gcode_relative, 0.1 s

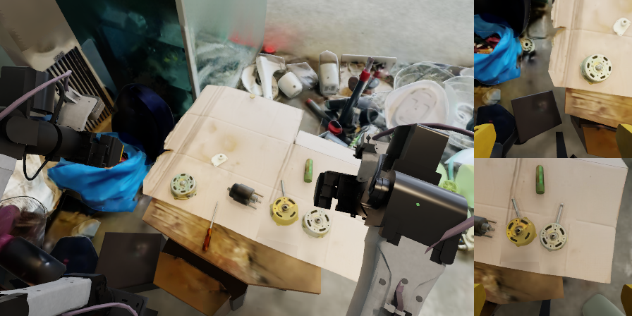R 275 -274 321, 48 0 -88, 0 -100 0, 94. L 275 260 305, 49 -2 -87, -2 -100 1, 84. Camera 10 -113 811, 52 12 -85, 23 -97 0

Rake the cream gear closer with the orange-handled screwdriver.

T2 G91 G1 X-5.3 Y-10.1 Z-8.7 A-0.2 B-1.8 C0.1 S72.9
